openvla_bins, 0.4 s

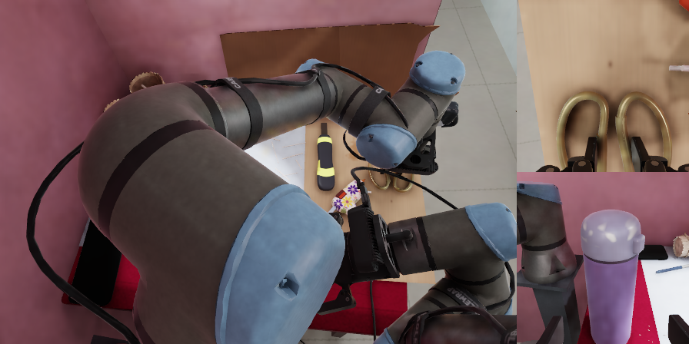R 41 155 589, -90 24 37, -3 -87 49, 88. L 301 -7 821, 8 48 87, -98 -11 15, 33. Camera 753, -7 -48 -87

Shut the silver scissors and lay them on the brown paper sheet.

128 128 128 128 128 128 254 126 121 115 128 128 128 151
